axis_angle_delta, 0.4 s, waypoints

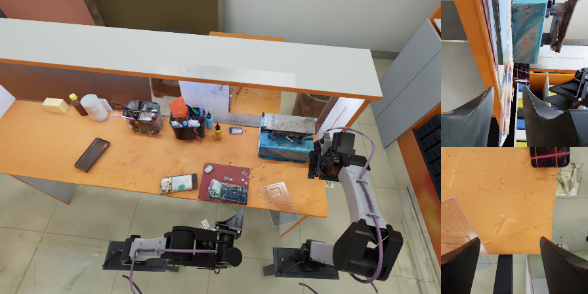R 287 -361 132, 40 -3 -91, -9 -100 0, 65. L 157 -68 22, 99 -16 -6, 5 -4 100, 31. Camera -81 -6 955, 51 2 -86, 4 -100 -1

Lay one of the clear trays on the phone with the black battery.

right position: 0.0 0.0 0.0; gripper: 6.4
left position: -1.6 -1.2 2.4; rotation: 0.42 0.36 -0.83 12.4; gripper: 3.7
